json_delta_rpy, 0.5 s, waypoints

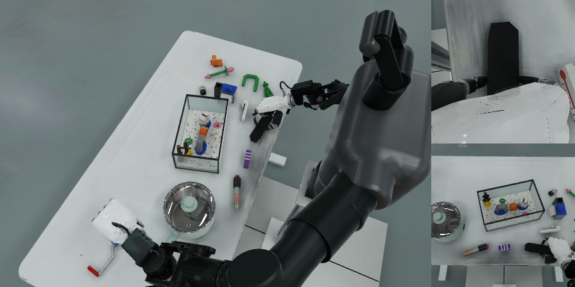R 258 -153 13, 6 50 -86, 99 -12 0, 39, tips -29 95 192, -31 166 206, -32 117 142, -51 122 141, -69 129 139. L 473 389 200, 26 -34 -90, 92 -19 34, 42, tips 11 93 200, 12 164 210, 20 115 147, 38 118 146, 56 125 146. Camera 148 525 1002, 21 -46 -86, -91 -41 0

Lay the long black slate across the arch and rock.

{"right": {"position": {"x": 45.9, "y": 31.4, "z": 74.4}, "rotation": {"roll": 4.0, "pitch": -4.4, "yaw": 16.7}, "grip": 0.00}, "left": {"position": {"x": -0.1, "y": -0.1, "z": -0.1}, "grip": 0.47, "thumb": {"thumb_x": 0.0, "thumb_y": 0.3, "thumb_z": 0.0}, "index": {"index_x": 0.0, "index_y": -0.1, "index_z": 0.0}}}
